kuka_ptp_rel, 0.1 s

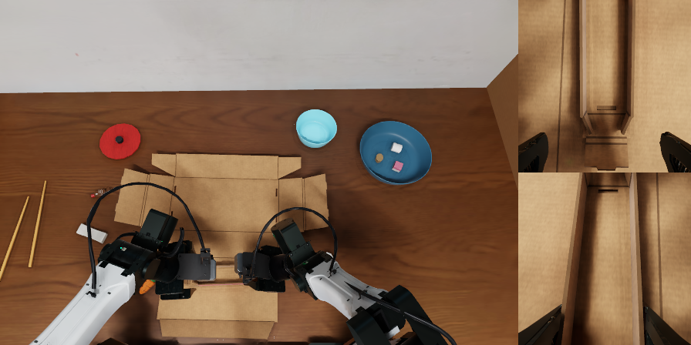R joints 31 90 30 -3 -38 -52, 193 -18 24, -1 70 -71, 100 2 0, 47. L joints -22 75 42 -49 21 66, 191 116 74, 1 -37 -93, -100 -2 0, 71. Camera 78 -32 896, 41 -2 -91, -2 -100 1

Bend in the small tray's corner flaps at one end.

R: PTP_REL {A1 0.00, A2 0.07, A3 0.00, A4 0.05, A5 -0.12, A6 0.00}
R: GRIP(45.5)
L: GRIP(71.7)
